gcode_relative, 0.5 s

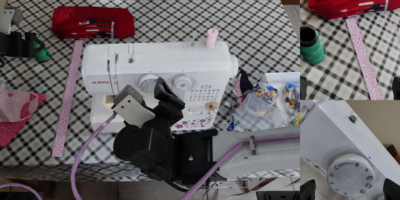R 210 -1 248, 98 11 -16, 19 -65 73, 67. L 436 363 162, 62 -34 -71, -28 -94 21, 84. Camera -86 4 712, 51 -1 -86, 0 -100 1

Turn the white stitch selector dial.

T1 G91 G1 X8.2 Y0.7 Z-1.9 A-0.1 B0.0 C-1.1 S68.6
T2 G91 G1 X22.1 Y5.6 Z-19.4 A2.2 B-2.5 C0.3 S84.6
